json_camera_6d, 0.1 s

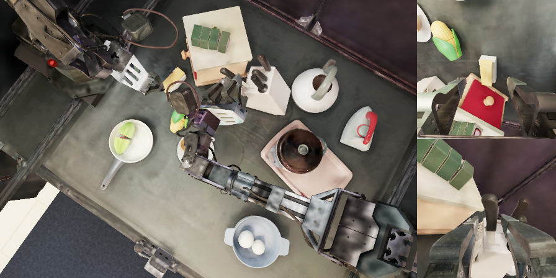R 53 -137 609, 38 -89 26, 65 6 -76, 28. L -145 -151 670, 46 3 89, -70 -61 38, 62. Camera 726, 0 -17 -99
{"right": {"position": [0.053, -0.137, 0.609], "rotation": [-0.658, -0.461, -0.595, 0.647, 0.056, -0.760], "gripper": 0.028}, "left": {"position": [-0.145, -0.151, 0.670], "rotation": [-0.548, 0.795, 0.259, -0.699, -0.606, 0.380], "gripper": 0.062}}

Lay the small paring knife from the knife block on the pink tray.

{"right": {"position": [0.052, -0.139, 0.603], "rotation": [-0.650, -0.454, -0.609, 0.657, 0.067, -0.751], "gripper": 0.029}, "left": {"position": [-0.145, -0.150, 0.670], "rotation": [-0.549, 0.795, 0.258, -0.699, -0.606, 0.380], "gripper": 0.062}}
